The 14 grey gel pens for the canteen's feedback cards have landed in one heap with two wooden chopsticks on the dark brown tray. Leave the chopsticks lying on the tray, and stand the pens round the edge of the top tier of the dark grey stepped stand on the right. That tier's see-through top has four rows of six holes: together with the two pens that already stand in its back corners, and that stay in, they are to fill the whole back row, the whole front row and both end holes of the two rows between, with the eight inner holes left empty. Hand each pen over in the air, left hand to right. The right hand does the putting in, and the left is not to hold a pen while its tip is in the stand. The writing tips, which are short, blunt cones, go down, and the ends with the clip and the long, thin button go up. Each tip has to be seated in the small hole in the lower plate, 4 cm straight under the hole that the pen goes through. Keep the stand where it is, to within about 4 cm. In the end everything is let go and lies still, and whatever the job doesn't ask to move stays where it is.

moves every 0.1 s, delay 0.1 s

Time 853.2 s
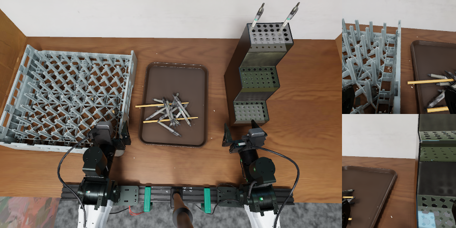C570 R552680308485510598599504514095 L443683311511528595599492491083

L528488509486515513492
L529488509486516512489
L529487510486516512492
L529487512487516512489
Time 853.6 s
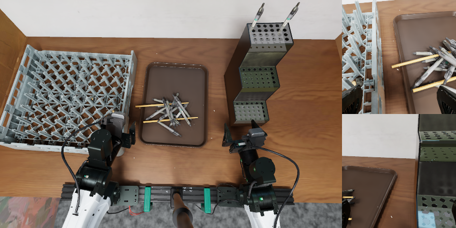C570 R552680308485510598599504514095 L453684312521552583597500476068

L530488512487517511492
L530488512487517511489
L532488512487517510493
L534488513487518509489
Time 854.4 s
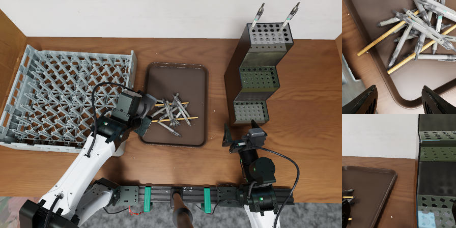C570 R552680308485510598599504514095 L469686316523588542583505444040

L536492514486519506492
L527492511492514503500
L519491508499509500500
L511490505502505498500
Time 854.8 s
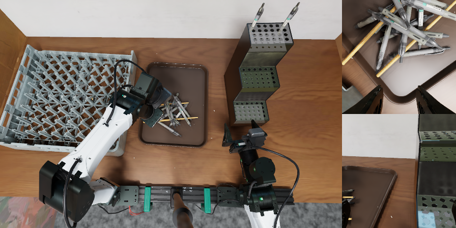C570 R552680308485510598599504514095 L477687319520595523574501432031

L509491504502504498500
L508491504502503498500
L508491504502503498500
L507494504501502498500
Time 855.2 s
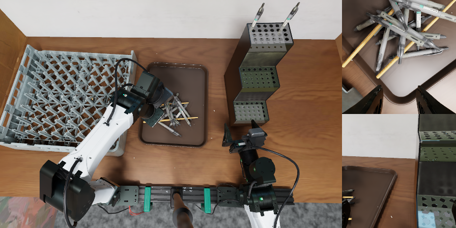C570 R552680308485510598599504514095 L478685319521595523572501431031

L504498502
hold
hold
hold
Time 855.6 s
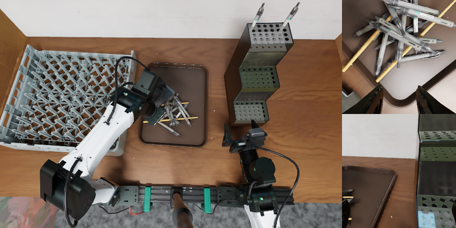C570 R552680308485510598599504514095 L480684320523595523571500430031

hold
L508504500498491500500
L516509500496481499500
L520514501494473499500
L519515504495466500500
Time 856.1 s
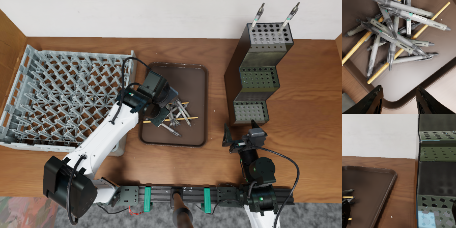C570 R552680308485510598599504514095 L484686318522595520575497433031

L519513507496463500500
L519513507496462500500
L518513508496461500500
L517513508496461500500
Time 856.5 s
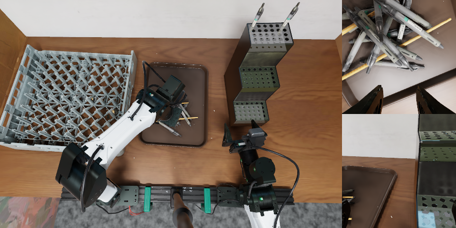C570 R552680308485510598599504514095 L493691317516597518591493458031

L517513507496461500500
L516514505496461501500
L517514505496461501495
L517515505496461501495
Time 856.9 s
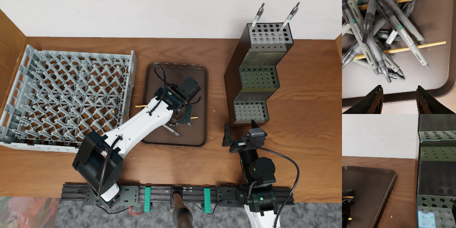C570 R552680308485510598599504514095 L501696318510598516599491490030

L517515505496462501500
L517515504496462502500
L517515504496463502500
L517516505497464501500
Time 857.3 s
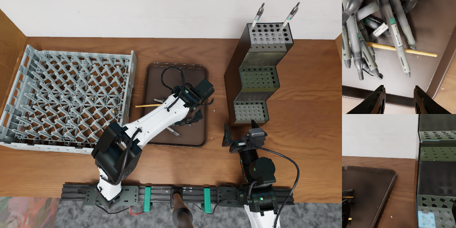C570 R552680308485510598599504514095 L509701318505599511597493523027

L510521506499471501500
L503526506500479502500
L498520504500487502500
L496513503501492502500
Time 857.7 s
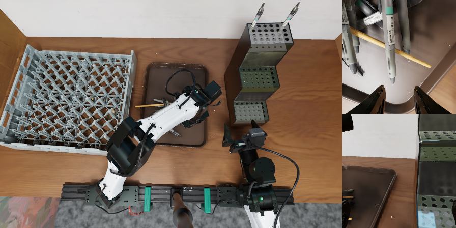C570 R552680308485510598599504514095 L514707319502600508589495546027

L494507502501494502500
L494507502501496503500
L494507501501496503500
L494507501501497503500
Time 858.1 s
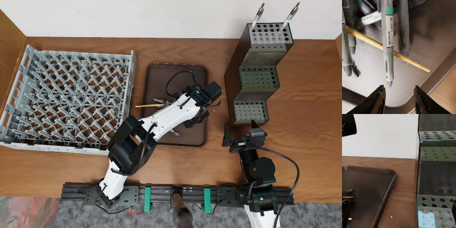C570 R552680308485510598599504514095 L514708319502600508587494549027

L494506501501497503500
L494506500501498503500
L494506499
L496504499
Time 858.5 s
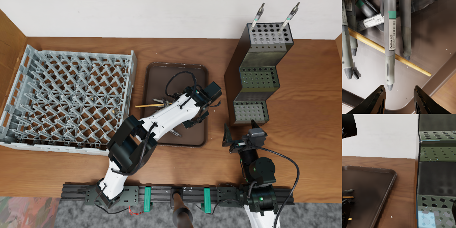C570 R552680308485510598599504514095 L513709320500600509586495551027

L498502499
hold
hold
hold
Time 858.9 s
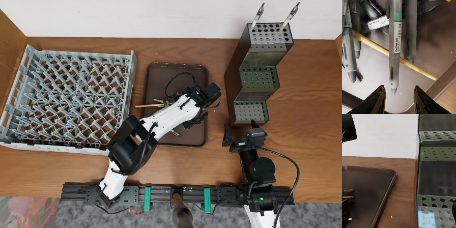C570 R552680308485510598599504514095 L513709320499600509585496552027

hold
L500503500499501500500
L499508499498501501500
L498511498497500502500
L497513498497500503500
L498511498497500502500
L498509499497501502500
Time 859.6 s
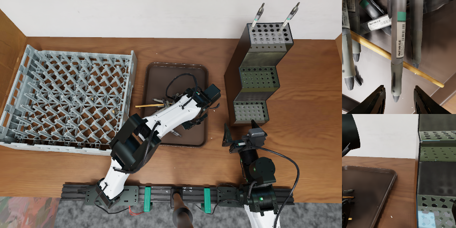C570 R552680308485510598599504514095 L512713319497600507586499552027

L498507499
L499506499
L499502499
hold
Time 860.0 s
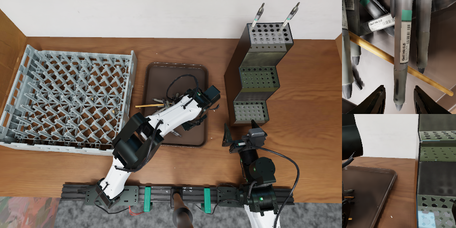C570 R552680308485510598599504514095 L512715319495600506586501552027

hold
hold
L500500500499500500474
L500500500499500500474
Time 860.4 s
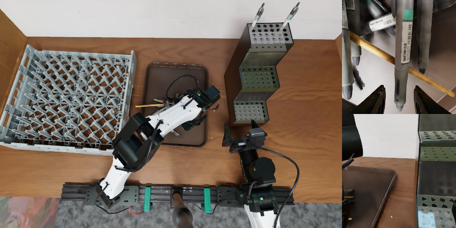C570 R552680308485510598599504514095 L511715319495600506586502552018

L500500500499500500491
L501500501499500500491
L501499501500500500491
L502498502
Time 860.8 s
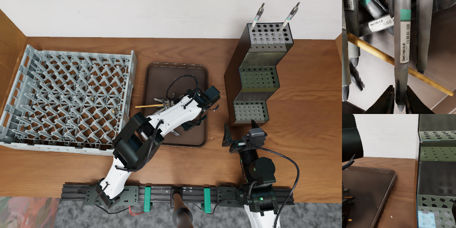C570 R552680308485510598599504514095 L511716318494600505586502552010

L502497502
L504484504503500496491
L506470505505500493491
L507454506507500491491
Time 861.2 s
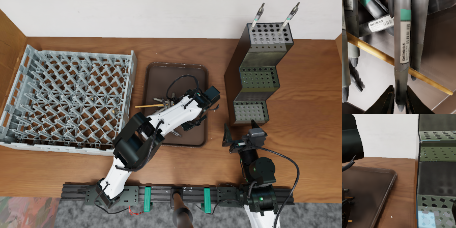C570 R552680308485510598599504514095 L511716318494600505586502552010

L509437507509501490491
L506432507509508491491
L502435506509514492491
L495447503509522494491
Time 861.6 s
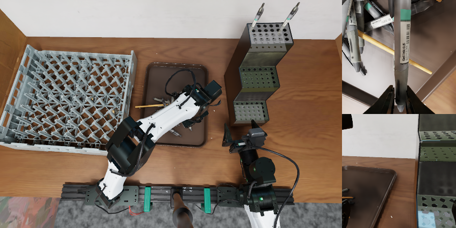C570 R552680308485510598599504514095 L513703319500600510587495549010

L491454502509527496491
L487458502509530497491
L484463499508532498491
L482467496507533500491
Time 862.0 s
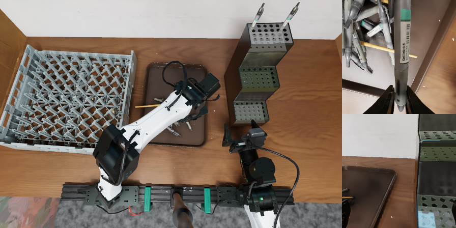C570 R552680308485510598599504514095 L511690320508598517596488524010

L482469495506533500491
L482469495507534500491
L482469494507534500491
L482468493507534500491
